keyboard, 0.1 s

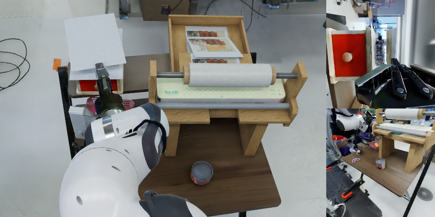R -130 799 643, -27 0 96, 0 -100 0, 2. Camera 1093, 5 84 54, 100 -6 0

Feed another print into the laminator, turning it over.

> r6 x2
